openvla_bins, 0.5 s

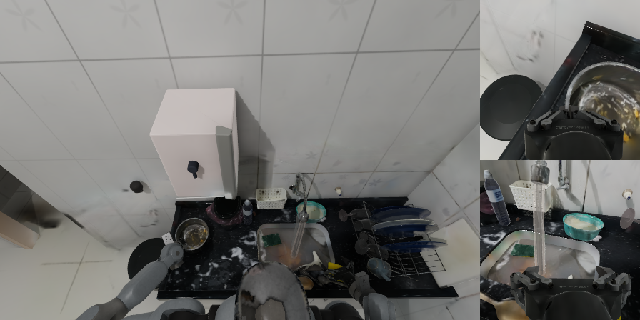R 422 466 1085, -20 -19 96, 96 -22 15, 102. L -346 452 1294, -17 13 98, 88 -42 21, 5. Camera 1305, -3 -65 -76

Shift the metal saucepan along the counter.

120 106 131 135 124 105 222 128 128 128 129 128 128 44
